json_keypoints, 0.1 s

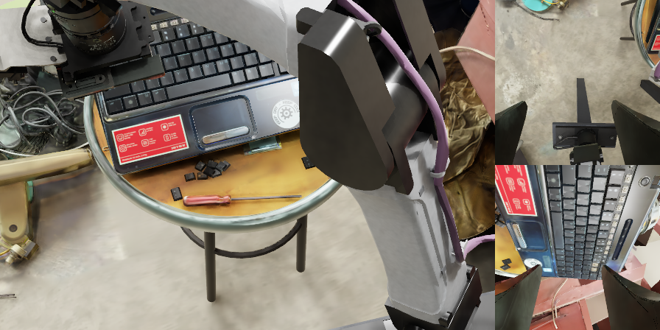R 352 10 173, 37 -4 -93, 93 7 36, 60. L 277 280 317, 47 2 -88, 3 -100 0, 87. Camera -120 4 713, 48 -12 -87, -23 -97 0
{"right": {"points": [307.9, 14.2, 284.8, 314.3, 7.0, 158.7, 389.0, 12.6, 187.8]}, "left": {"points": [219.8, 277.9, 422.8, 278.4, 226.5, 317.1, 275.1, 333.4, 317.3]}}

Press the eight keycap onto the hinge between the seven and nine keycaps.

{"right": {"points": [305.0, 18.0, 294.1, 313.4, 13.7, 168.0, 387.1, 17.8, 197.9]}, "left": {"points": [219.7, 277.9, 423.0, 278.4, 226.4, 317.3, 275.1, 333.3, 317.5]}}
